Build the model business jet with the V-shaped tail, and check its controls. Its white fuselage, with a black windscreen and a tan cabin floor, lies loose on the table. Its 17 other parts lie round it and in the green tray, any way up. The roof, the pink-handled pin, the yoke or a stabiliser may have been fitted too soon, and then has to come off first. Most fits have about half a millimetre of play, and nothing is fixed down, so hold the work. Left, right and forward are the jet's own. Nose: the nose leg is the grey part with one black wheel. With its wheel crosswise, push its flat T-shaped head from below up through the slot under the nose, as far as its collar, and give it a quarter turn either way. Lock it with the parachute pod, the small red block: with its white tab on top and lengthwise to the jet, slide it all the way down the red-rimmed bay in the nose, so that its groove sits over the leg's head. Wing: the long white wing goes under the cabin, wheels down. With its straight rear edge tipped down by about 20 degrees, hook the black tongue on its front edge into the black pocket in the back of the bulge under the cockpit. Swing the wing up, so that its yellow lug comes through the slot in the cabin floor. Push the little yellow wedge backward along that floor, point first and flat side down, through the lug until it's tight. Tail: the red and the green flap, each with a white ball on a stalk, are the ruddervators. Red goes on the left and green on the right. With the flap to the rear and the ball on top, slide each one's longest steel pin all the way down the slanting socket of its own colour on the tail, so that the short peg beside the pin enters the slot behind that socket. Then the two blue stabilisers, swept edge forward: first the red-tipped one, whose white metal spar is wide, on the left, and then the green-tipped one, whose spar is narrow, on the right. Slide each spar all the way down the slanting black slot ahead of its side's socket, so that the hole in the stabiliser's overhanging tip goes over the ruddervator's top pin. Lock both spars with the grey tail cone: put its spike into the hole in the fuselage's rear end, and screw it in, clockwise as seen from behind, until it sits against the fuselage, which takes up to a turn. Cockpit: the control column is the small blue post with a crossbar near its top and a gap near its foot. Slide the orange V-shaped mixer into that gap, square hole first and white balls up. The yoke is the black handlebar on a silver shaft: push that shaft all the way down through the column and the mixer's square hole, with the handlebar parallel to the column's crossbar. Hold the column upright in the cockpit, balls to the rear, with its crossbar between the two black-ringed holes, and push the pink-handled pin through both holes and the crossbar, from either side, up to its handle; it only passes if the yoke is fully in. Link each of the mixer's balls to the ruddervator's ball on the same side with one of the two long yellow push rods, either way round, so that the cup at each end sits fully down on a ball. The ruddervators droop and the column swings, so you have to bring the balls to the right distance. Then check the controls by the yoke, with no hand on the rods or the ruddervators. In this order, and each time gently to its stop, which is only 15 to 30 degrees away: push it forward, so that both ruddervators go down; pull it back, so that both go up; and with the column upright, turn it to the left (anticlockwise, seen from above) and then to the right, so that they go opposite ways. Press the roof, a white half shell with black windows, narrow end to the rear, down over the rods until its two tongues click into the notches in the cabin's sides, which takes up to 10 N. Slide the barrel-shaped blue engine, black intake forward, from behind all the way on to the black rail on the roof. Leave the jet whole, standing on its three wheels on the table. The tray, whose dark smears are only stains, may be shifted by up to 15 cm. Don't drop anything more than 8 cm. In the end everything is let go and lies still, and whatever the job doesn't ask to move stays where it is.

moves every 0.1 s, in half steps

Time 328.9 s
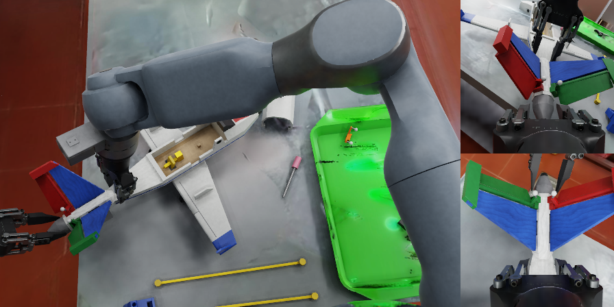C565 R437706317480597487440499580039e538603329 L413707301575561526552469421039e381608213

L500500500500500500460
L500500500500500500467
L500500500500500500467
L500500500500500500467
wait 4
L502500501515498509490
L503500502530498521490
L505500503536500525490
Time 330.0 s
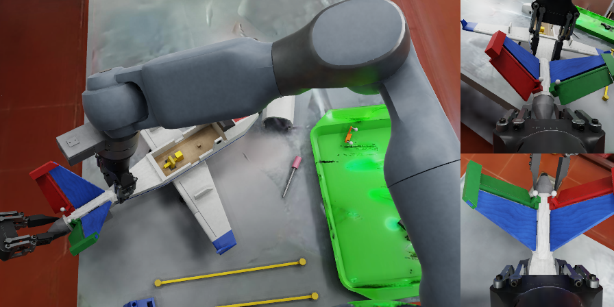C565 R437707317480597487440499580039e538603329 L413707301569564535555485418035e381608205

L505500503536502525490
L504500500529500518490
L504500500520498513490
L503500499510500506490
hold
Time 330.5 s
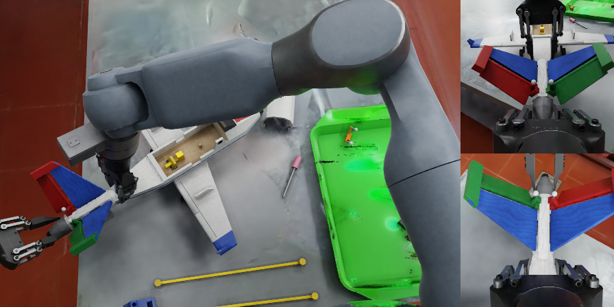C565 R438707317480597487440499580039e538603329 L413707302561564547556507417033e382609193

R498496499
hold
hold
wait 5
R497498501500500500514 L500502500499500502518
R497498501500500500512 L500502500499500502518
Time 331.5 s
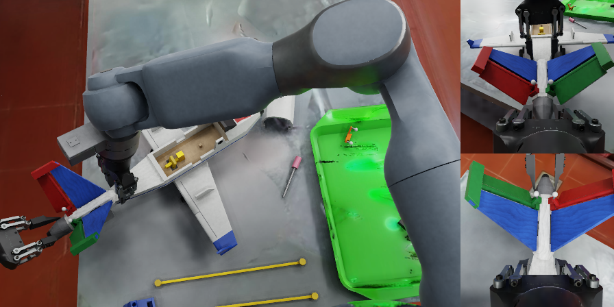C565 R438706317481597486440500580044e538603329 L413707302561564546555508417039e382609193

R497500501500500500509 L500502500500498500516
R498502511 L500500500499500497505
R496502514
R496502514
R498502515
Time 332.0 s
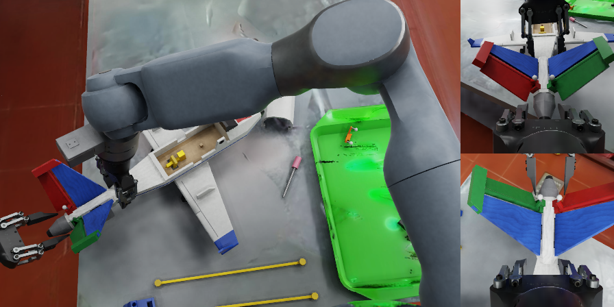C565 R438706315481597485440501580049e539602329 L413708302561564546555508417049e382609192

R501482517 L489484488
R506462520 L473470479
R509418512504496505500 L459422475
R511386505506488509500e530406486 L456382473
R513392468510464518500e543402484 L467380489
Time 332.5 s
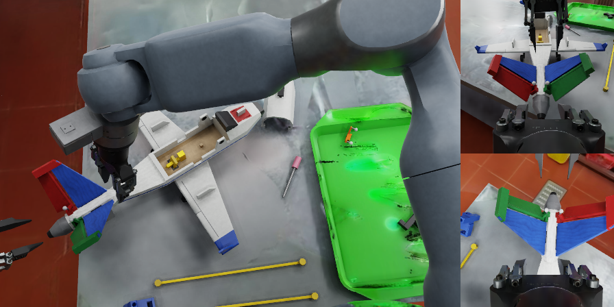C565 R440689313478596484433497574049e544592329 L406692295561565545555506417049e385611182

R522418438515442526500 L480402495
R531470411514432527491 L492438495
R529500407514432527491 L492458497
R530538410510436525488 L498482496
R525558419510440525492 L499492502
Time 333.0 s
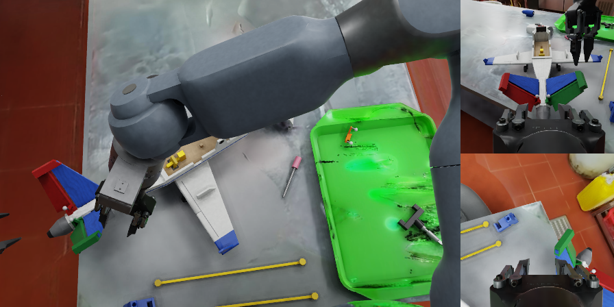C565 R447686291466591477407471523039e553585329 L403680294561564546555507417049e386613177

R528572421509444524490e510552518
R526570417507442523493e504558517
R522558431505454519493
R514546447505464515495
R508530468504476509500
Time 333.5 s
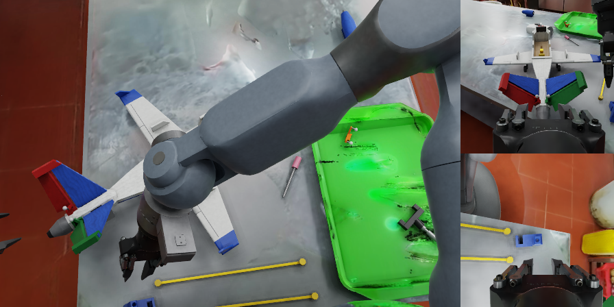C565 R453700274463587467412455482028e554595331 L403680294561564546555507417049e386613177

R503522480503486507500e500528507
R498510496501494506500e506524506
R497504501
R494500510
R492502509
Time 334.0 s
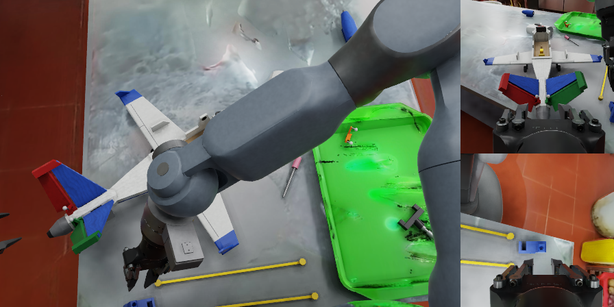C565 R454702272463586466414454477027e554598332 L403680294561564546555507417049e386613177

R492502509
R492502509
R492500509
R492500509
R496502507
R496502507
R496502507
R496502507
R496502507
R497502508
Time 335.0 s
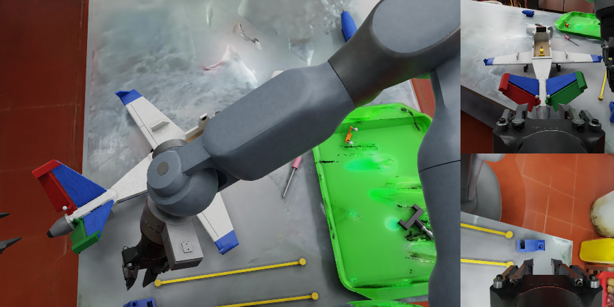C565 R454702272462586466415453477027e554598332 L403680294561564546555507417049e386613177

R500500504
hold
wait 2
R495514485502498501500
R493528470502494501500
R491540457503492499500
